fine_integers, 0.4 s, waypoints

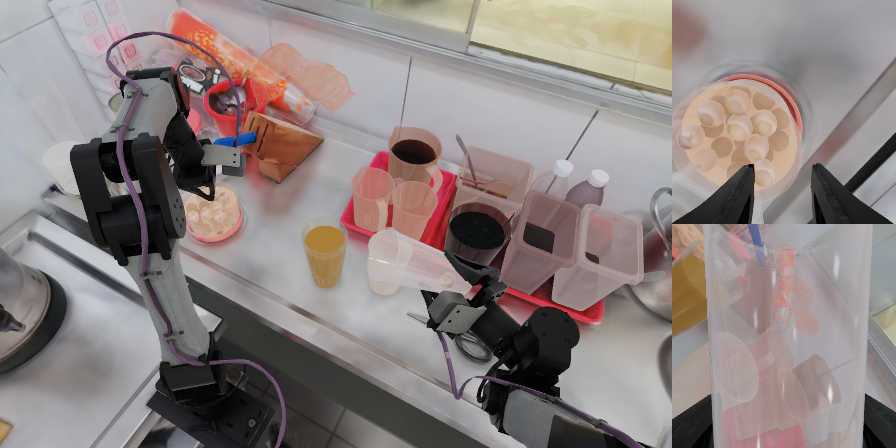R 310 -37 207, 43 90 -1, 50 -23 83, 68. L 306 443 160, 9 -12 -99, -82 -57 -1, 29. Camera -60 -49 767, 54 29 -79, 48 -88 0
30952,-3653,20716,-10647,-18822,-21372,6797,30580,44304,15999,27264,-14204,2075,2862

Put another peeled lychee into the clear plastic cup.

30951,-3648,20740,-10651,-18819,-21366,6592,30687,48040,12770,27490,-14287,1081,2934
